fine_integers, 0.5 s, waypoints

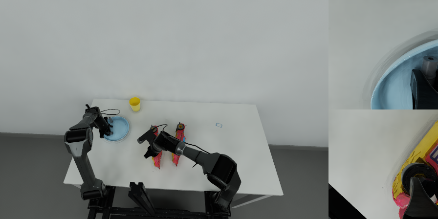R 216 38 142, 20 21 -96, 71 -70 -1, 20. L 365 354 18, -5 -12 -99, 99 8 -6, 14. Camera -134 -39 1023, 57 3 -82, 5 -100 -1
21616,3806,14174,-27608,-11566,-4089,1969,36545,35383,1843,20857,22790,-1943,1362

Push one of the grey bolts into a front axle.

21540,3929,12647,-27598,-11552,-4142,776,36545,35383,1843,20837,22809,-1944,311
